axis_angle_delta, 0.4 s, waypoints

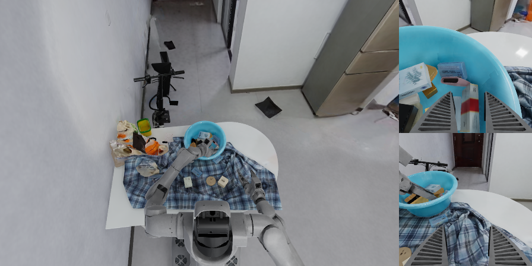R 384 -249 175, 88 16 -44, 17 -98 0, 77. L 617 -54 101, 54 -46 -70, -64 -76 0, 55. Camera -160 44 1444, 56 0 -83, 0 -100 0

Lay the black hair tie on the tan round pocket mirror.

right position: 0.0 0.0 0.0; rotation: -0.12 0.02 0.99 0.1; gripper: 7.8
left position: -0.3 0.2 1.1; rotation: 0.12 -0.97 0.23 0.1; gripper: 5.5
